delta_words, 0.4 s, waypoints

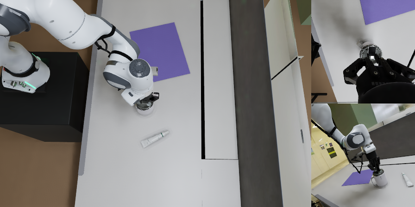R -53 1100 350, 1 100 0, 100 0 -5, 29. Camera 1210, 0 96 29, 100 0 0

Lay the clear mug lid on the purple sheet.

R right 24 up 36 away 132 tipaway 0 close 28
